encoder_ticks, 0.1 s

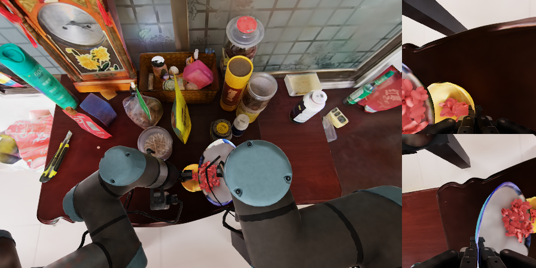R joints 101 -116 131 -110 -101 20, 294 -210 403, 12 -18 -98, 18 97 -15, 4. L joints 28 -78 132 -161 -99 -64, 309 -42 255, 0 -32 -95, 0 95 -32, 3. Camera 227 -82 939, 32 -5 -95, -7 -100 3
3197,733,3540,792,895,2278,4,2366,1155,3552,218,923,1325,3

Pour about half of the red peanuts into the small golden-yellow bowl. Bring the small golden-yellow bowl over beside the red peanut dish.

3196,733,3543,790,896,2277,0,2366,1155,3552,218,923,1325,0
